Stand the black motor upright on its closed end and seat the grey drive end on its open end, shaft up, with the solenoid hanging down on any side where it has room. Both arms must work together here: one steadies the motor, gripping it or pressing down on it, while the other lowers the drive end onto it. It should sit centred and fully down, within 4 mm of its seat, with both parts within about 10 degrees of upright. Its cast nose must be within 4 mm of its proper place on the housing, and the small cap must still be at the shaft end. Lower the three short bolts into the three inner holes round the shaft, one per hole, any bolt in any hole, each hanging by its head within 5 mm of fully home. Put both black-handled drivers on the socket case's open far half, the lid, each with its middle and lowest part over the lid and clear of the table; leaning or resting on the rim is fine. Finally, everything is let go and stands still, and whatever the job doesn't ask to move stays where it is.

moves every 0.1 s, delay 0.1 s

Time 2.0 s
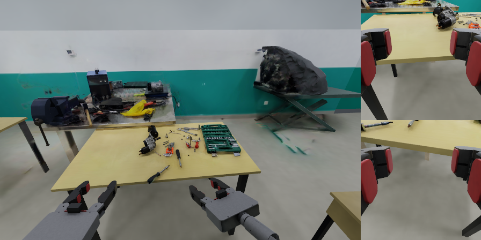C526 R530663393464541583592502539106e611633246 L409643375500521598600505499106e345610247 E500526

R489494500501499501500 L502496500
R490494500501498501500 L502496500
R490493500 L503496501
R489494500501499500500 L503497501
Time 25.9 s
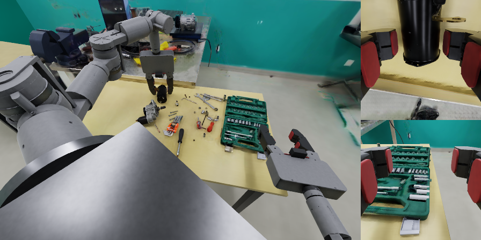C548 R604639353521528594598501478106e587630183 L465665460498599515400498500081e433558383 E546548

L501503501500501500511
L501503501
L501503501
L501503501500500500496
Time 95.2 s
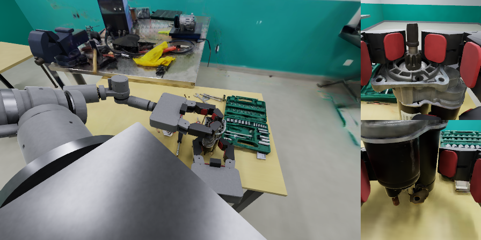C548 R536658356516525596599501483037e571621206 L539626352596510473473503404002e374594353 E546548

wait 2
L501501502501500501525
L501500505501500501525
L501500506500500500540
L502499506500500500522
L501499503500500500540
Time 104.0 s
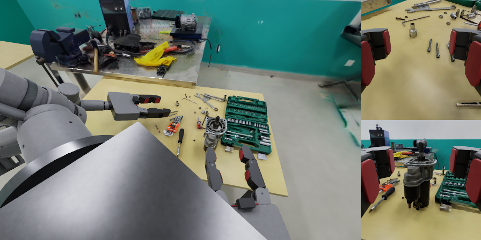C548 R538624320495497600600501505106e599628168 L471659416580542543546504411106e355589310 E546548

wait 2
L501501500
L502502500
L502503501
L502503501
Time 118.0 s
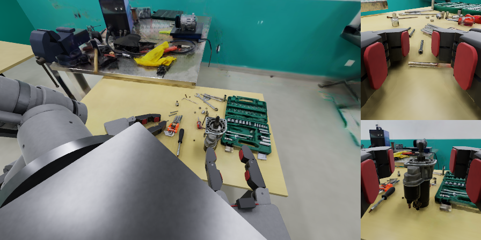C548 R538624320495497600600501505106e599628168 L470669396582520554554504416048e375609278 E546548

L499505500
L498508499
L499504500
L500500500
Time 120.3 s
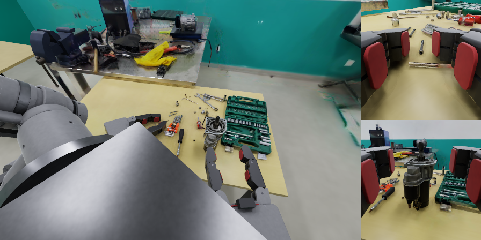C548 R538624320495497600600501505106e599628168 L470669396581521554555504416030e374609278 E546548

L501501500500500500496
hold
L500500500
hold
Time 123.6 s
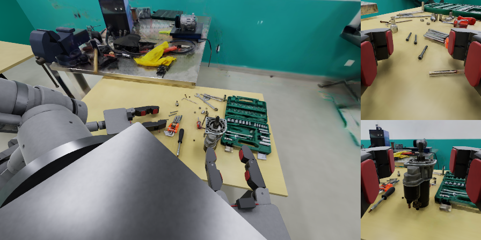C548 R538624320495497600600501505106e599628168 L467665402590522538539504408105e366607299 E546548

L497497500501503500500
L497497500501503500500
L497497499
L497497499500502500500
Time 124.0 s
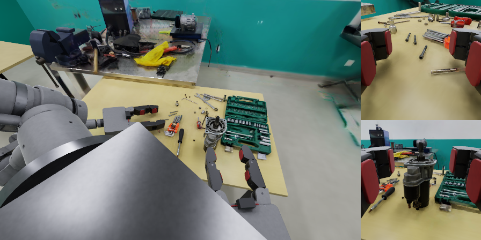C548 R538624320495497600600501505106e599628168 L466664402591522535535504406106e366606303 E546548

L497498500500503500500
L498498500
hold
hold
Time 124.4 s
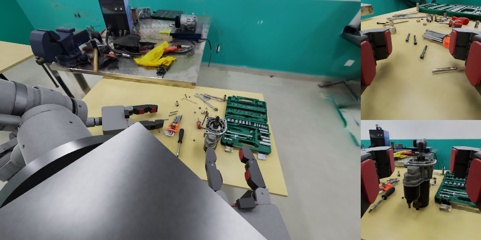C548 R538624320495497600600501505106e599628168 L465664402592522532532503405106e365605306 E546548

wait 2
L501501501500502500489
L502502501500504500489
L503501500500504499505
L502501500
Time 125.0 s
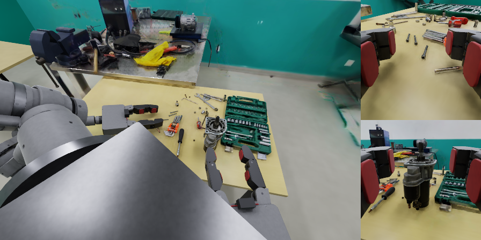C548 R538624320495497600600501505106e599628168 L465664402593522530529504405097e365606310 E546548

L502501500500503500488
L503502501501504500491
L503502501501503500513
L503500501
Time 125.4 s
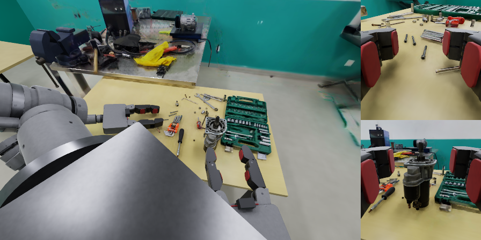C548 R538624320495497600600501505106e599628168 L466665403594521526525504403084e366606315 E546548

L502501501500502500491
L502502500500504500495
L503502500500504500512
L502501500
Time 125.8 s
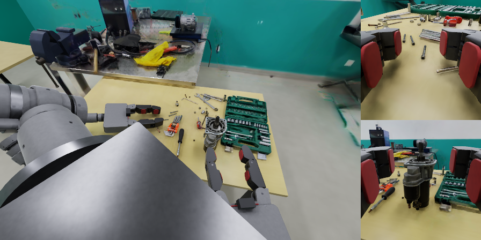C548 R538624320495497600600501505106e599628168 L467665403595521522521504402071e367607320 E546548

L502501501500502500496
L503502500500503500491
L503502500500504499500
L502501500
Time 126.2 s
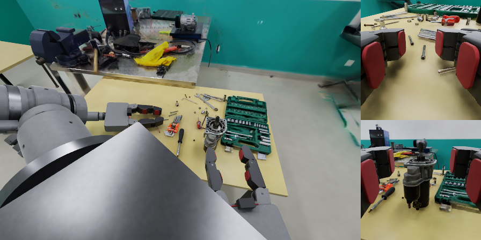C548 R538624320495497600600501505106e599628168 L468666403596521519518504402061e369607324 E546548

L502501501501503500496
L502502501501503500487
L503502500500504500500
L502501500500502500509
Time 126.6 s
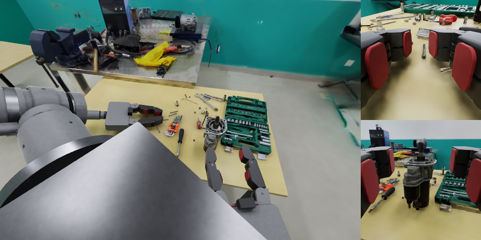C548 R538624320495497600600501505106e599628168 L468667403597520515514504401039e371607330 E546548

L502501500
L501503501500501500500
Le504500508
L500502500500500500506
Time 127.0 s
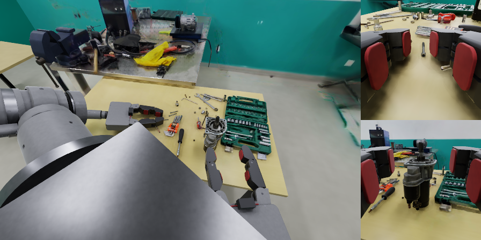C548 R538624320495497600600501505106e599628168 L469668403597520512511504401048e373607334 E546548

L500503499
L500504500
L500503500500500500506
L500503500500501500507
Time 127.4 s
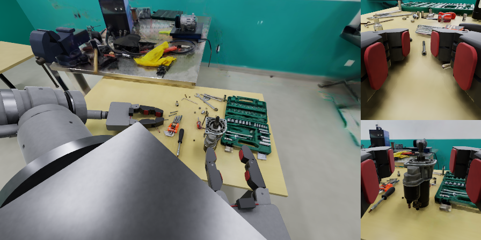C548 R538624320495497600600501505106e599628168 L469669403597520512511504401049e374608335 E546548

L500504500
L501503500500500500505
L500504500
L500504500
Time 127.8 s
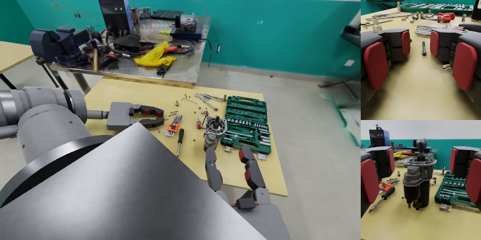C548 R538624320495497600600501505106e599628168 L470669404598519511510504401045e375608337 E546548

L500505500
L499506500
L500500500
hold
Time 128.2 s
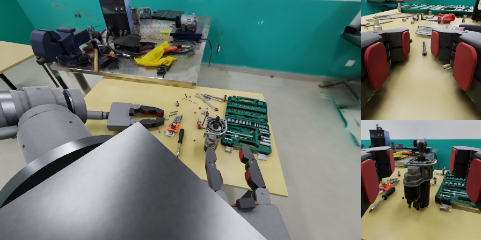C548 R538624320495497600600501505106e599628168 L470669404598518511510504401047e376608338 E546548

L499502500
L499501500
L499500500
L499500500
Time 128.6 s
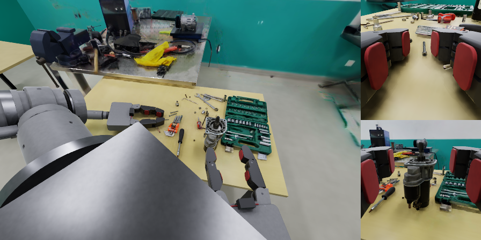C548 R538624320495497600600501505106e599628168 L470669404598519511511504401047e376608337 E546548

L499499500
L500499500
hold
hold
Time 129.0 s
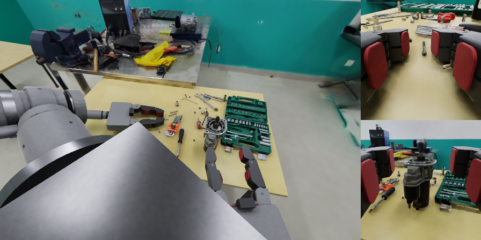C548 R538624320495497600600501505106e599628168 L470669404597519511511504401048e375608336 E546548

L498500499
L497499498
L498499498
L498499497
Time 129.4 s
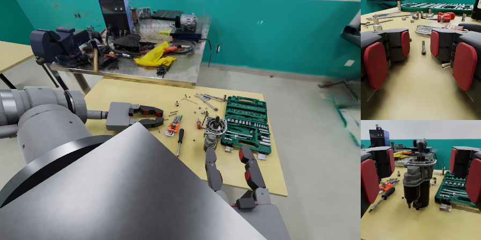C548 R538624320495497600600501505106e599628168 L469669403597520511511504401045e374608336 E546548

L498499497500500499505
L499499498
L500501499500500500460
L499503500500500500460
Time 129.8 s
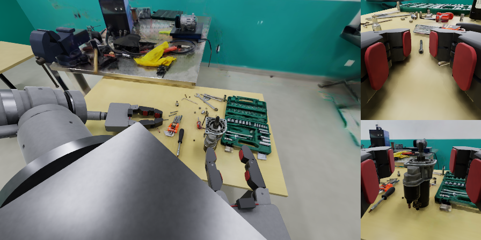C548 R538624320495497600600501505106e599628168 L468669402597519511511505401028e374608336 E546548

L500502500
hold
hold
hold
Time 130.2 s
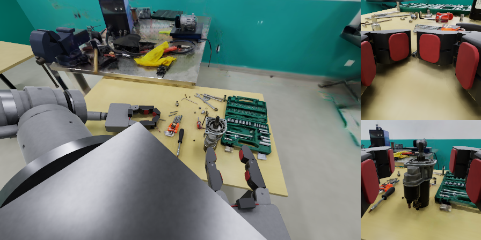C548 R538624320495497600600501505106e599628168 L468670402598519511511504401002e375608336 E546548

L500501500
hold
hold
hold
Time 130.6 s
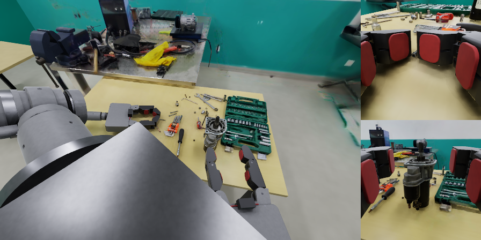C548 R538624320495497600600501505106e599628168 L468670402598519511511504401002e375608336 E546548

hold
L502488499
L504475497
L508467491505505501500
L513462487511511502500
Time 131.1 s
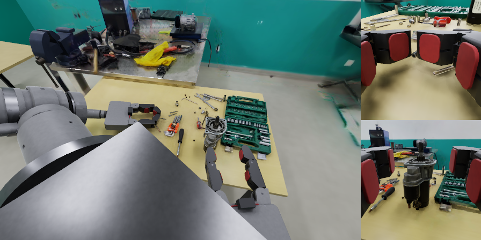C548 R538624320495497600600501505106e599628168 L470664400598520509508506401002e371606332 E546548

L518458484513513503500
L520455482513513503500
L520454482513512503500
L521453481513512502500
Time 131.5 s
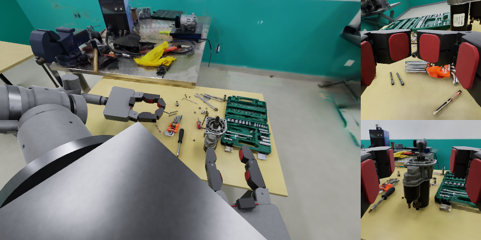C548 R538624320495497600600501505106e599628168 L478645393597522495490526404002e366598334 E546548

L521454482513513502500
L521453482513513503500
L512473489507507502500
L503494497
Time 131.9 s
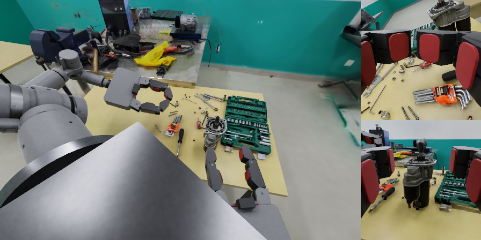C548 R538624320495497600600501505106e599628168 L486626387595528484473542414002e364591338 E546548

hold
hold
L500499499501501501500e500498502
L501498500505503502500e500493507
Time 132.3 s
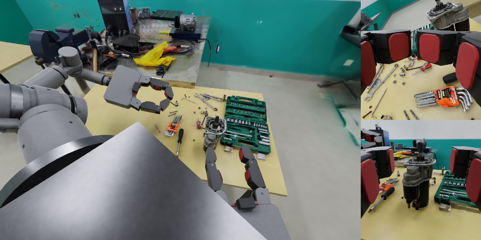C548 R538624320495497600600501505106e599628168 L487625386594529483471543414002e364590339 E546548

L503497501509506504500e501486514
L505495500514509507500e503478521
L507494500518512509500e505472526
L510493499521515510500e509466531
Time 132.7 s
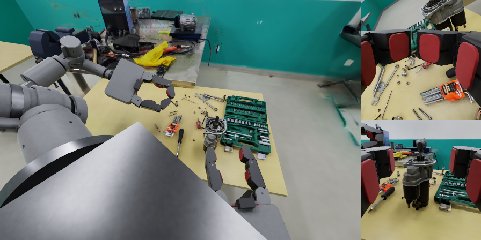C548 R538624320495497600600501505106e599628168 L488624386590539479460552425002e365583345 E546548

L513492497524518510500e513461534
L516492495526521510500e519457535
L520492492526523510500e525456535
L523492488527525510500e532454534
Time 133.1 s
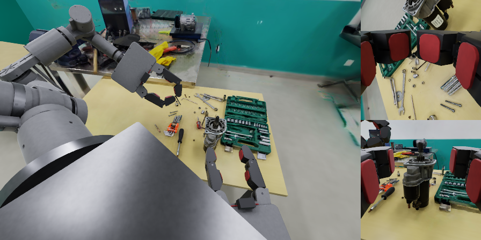C548 R538624320495497600600501505106e599628168 L494621385576560473435566462002e371567359 E546548

L526492484527527510500e537455531
L527495480526528509500e542456528
L527496477525529507500e544459522
L527499473523529507500e547463518
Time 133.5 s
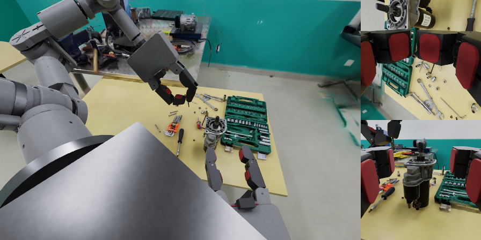C548 R538624320495497600600501505106e599628168 L505618378555579474422560517002e387549371 E546548

L527499471521528506500e548468514
L524501469519527504500e545473509
L521503469516525503500e541477505
L517503472513522503500e538481503
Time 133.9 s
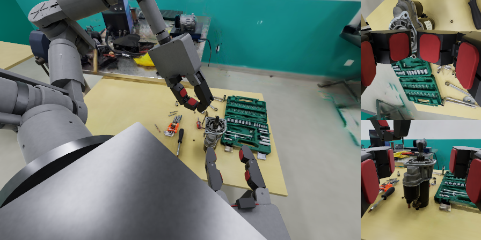C548 R538624320495497600600501505106e599628168 L516618366540590481435542563002e405536377 E546548

L514503476510518503500e533486501
L510503481507513502500e524490500
L505502489504507501500e513495500
L502501496502503500500e505498500
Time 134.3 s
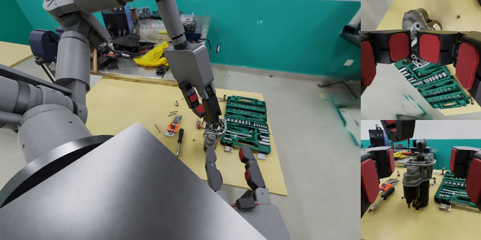C548 R538624320495497600600501505106e599628168 L522619357533593484451531581002e418530377 E546548

hold
hold
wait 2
L500502500
L500503499
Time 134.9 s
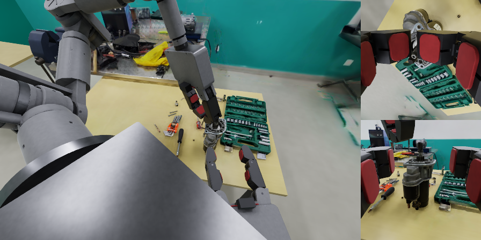C548 R538624320495497600600501505106e599628168 L522619356533593485453530583002e418530377 E546548

L500503499
L500503500499500499500
L500503500
L500504500
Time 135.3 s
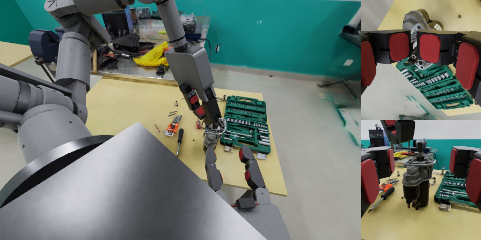C548 R538624320495497600600501505106e599628168 L522620356533593484453531583002e418531378 E546548

L501504500
L501503500500500499500
L500503500
L500503500
